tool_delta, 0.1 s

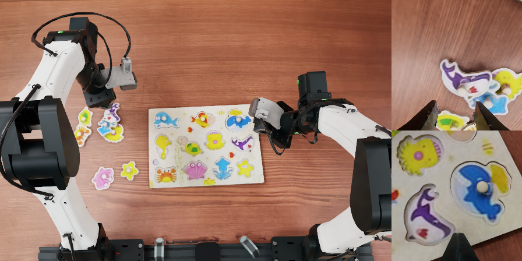R 155 835 293, -60 79 14, 29 5 96, 0. L -243 810 368, 6 100 -3, 35 -5 -93, 31. Camera 880, -1 94 33, 100 1 0

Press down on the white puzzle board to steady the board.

R519532501508513485500 L491495507494502480499
